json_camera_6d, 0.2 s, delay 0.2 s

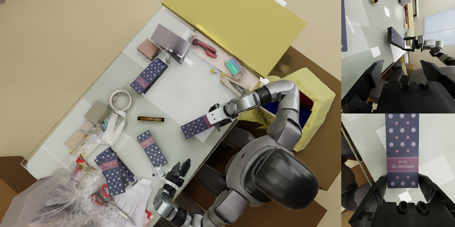R 186 21 1105, -37 30 88, -42 -90 14, 61. L 50 194 1005, 48 -73 48, 40 -31 -86, 81. Camera 1131, -1 -14 -99
{"right": {"position": [0.186, 0.021, 1.105], "rotation": [-0.830, 0.315, -0.460, -0.416, -0.899, 0.136], "gripper": 0.061}, "left": {"position": [0.050, 0.194, 1.005], "rotation": [-0.785, -0.603, -0.143, 0.396, -0.311, -0.864], "gripper": 0.081}}

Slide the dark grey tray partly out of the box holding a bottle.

{"right": {"position": [0.194, 0.040, 1.105], "rotation": [-0.700, 0.520, -0.489, -0.644, -0.756, 0.117], "gripper": 0.058}, "left": {"position": [0.069, 0.175, 1.035], "rotation": [-0.758, -0.651, 0.033, 0.231, -0.315, -0.921], "gripper": 0.081}}
